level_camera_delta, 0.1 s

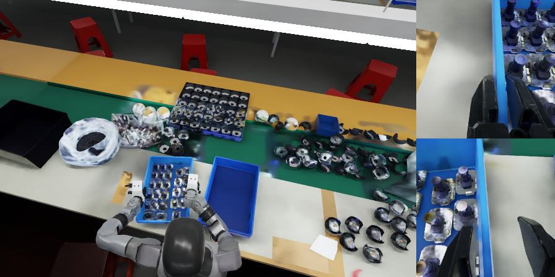R -46 1037 517, 2 59 81, 100 6 -7, 37. L -308 1059 493, 2 55 84, 100 0 -2, 11. Camera 1120, 3 79 62, 100 -3 0

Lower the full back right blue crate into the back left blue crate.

R490497498502497500501 L500500500500500500489
